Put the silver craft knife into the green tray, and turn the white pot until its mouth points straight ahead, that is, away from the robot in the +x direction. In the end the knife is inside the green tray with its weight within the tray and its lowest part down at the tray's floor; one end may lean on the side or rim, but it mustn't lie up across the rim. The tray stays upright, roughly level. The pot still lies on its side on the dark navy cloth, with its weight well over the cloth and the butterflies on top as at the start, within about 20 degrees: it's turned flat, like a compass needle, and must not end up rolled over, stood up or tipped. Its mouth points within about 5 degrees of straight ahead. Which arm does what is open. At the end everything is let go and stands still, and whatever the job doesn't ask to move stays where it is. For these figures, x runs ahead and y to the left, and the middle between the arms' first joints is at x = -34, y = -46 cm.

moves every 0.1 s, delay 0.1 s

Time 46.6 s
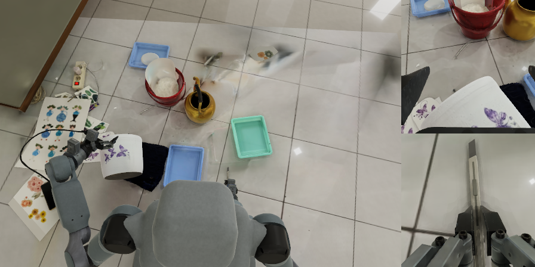C570 R546879310504582557600498495009e585768200 L393786352533563570590500457102e398763217

R499502498
R500501498
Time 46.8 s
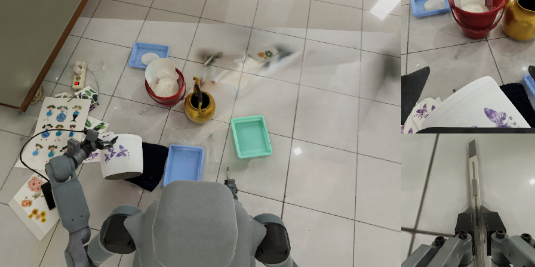C570 R546879311504582557600498495009e585768200 L393786352533563570590500457102e398763217

R500501497
R500501498
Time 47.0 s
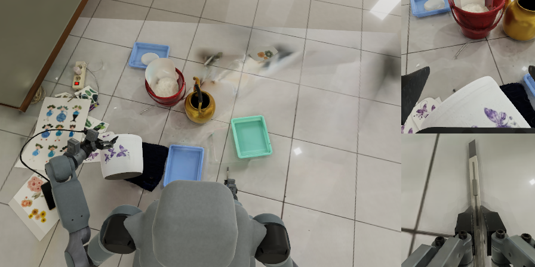C570 R546879311504582557600498495009e585768200 L393786352533563570590500457102e398763217

R500501498
R500501498
R500501498
R500501498
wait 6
R500495499
R500489499
R500484502
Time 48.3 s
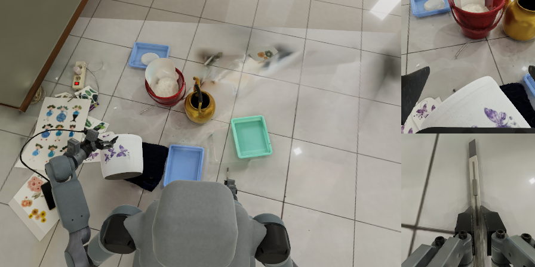C570 R545879309504583556600498495009e585768199 L393786352533563570590500457102e398763217

R501480507
R501485508
